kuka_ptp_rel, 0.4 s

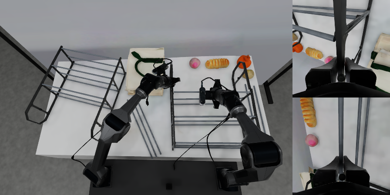R joints 3 101 -63 -2 31 -82, 414 -264 190, 50 2 -86, -86 1 -50, 7. L joints -35 136 -121 -11 46 -34, 476 -57 179, 35 -46 -82, 1 87 -49, 13. Camera 18 7 1084, 38 8 -92, 2 -100 -8

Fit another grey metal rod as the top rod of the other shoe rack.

R: PTP_REL {A1 0.09, A2 0.11, A3 -0.03, A4 -0.09, A5 -0.10, A6 0.16}
R: GRIP(0.0)
L: GRIP(0.0)
